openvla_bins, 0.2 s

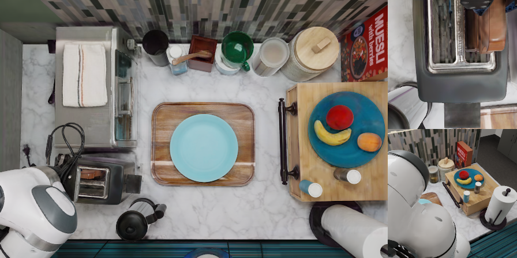R -341 134 835, 1 5 100, 8 -100 5, 17. Camera 1088, -1 -5 -100

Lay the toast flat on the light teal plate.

127 127 102 128 128 128 0
